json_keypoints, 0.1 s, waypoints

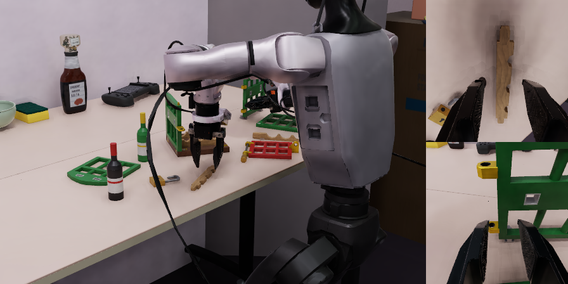R 409 -234 49, 94 24 -26, 25 -97 -1, 29. L 210 145 30, 1 1 -100, -91 -42 -1, 35. Camera -585 954 466, 66 -68 -32, -72 -69 0
{"right": {"points": [297.1, -262.5, 80.0, 403.4, -209.9, 49.2, 415.4, -257.3, 48.6]}, "left": {"points": [208.7, 144.4, 150.3, 184.6, 133.6, 30.1, 234.7, 156.5, 30.6]}}

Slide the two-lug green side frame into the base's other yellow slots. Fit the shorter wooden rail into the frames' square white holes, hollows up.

{"right": {"points": [304.9, -259.5, 77.0, 411.0, -207.0, 45.2, 423.1, -254.6, 45.0]}, "left": {"points": [207.3, 142.8, 139.4, 182.5, 133.0, 19.2, 233.1, 155.8, 19.7]}}
